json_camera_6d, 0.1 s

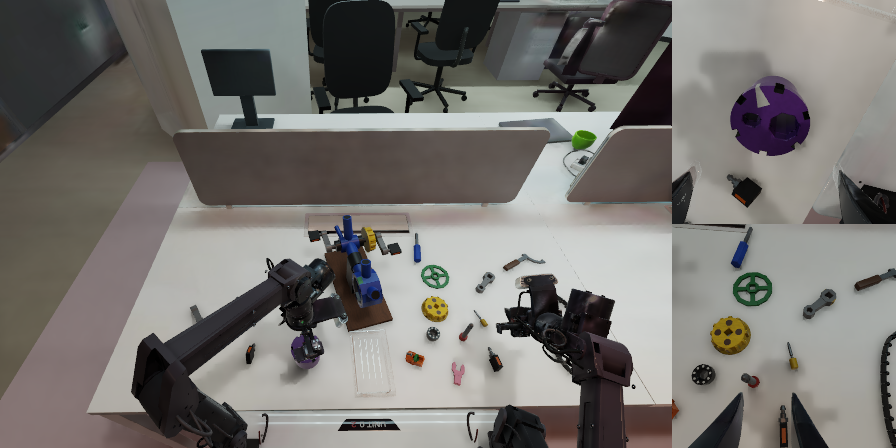R 403 198 727, -7 -4 100, 99 -8 7, 29. L -77 271 774, 1 67 74, 31 70 -64, 86. Camera 890, 0 -67 -74
{"right": {"position": [0.403, 0.198, 0.727], "rotation": [-0.073, -0.996, -0.044, 0.995, -0.076, 0.071], "gripper": 0.029}, "left": {"position": [-0.077, 0.271, 0.774], "rotation": [0.950, -0.240, 0.201, 0.313, 0.703, -0.639], "gripper": 0.086}}

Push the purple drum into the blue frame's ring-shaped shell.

{"right": {"position": [0.403, 0.198, 0.727], "rotation": [-0.073, -0.996, -0.044, 0.995, -0.076, 0.070], "gripper": 0.030}, "left": {"position": [-0.078, 0.276, 0.783], "rotation": [0.950, -0.235, 0.206, 0.312, 0.708, -0.634], "gripper": 0.087}}
